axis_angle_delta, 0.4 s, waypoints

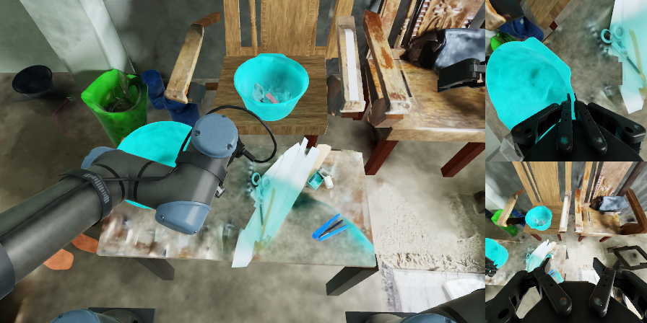R 379 -360 443, 50 2 -87, 1 -100 -1, 87. L 354 129 127, 17 25 -95, -56 -77 -30, 5. Camera 2 -11 847, 50 3 -86, 2 -100 -3

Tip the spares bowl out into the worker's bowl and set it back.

left position: 0.0 0.1 -0.5; rotation: 0.23 0.50 -0.83 0.1; gripper: 0.0
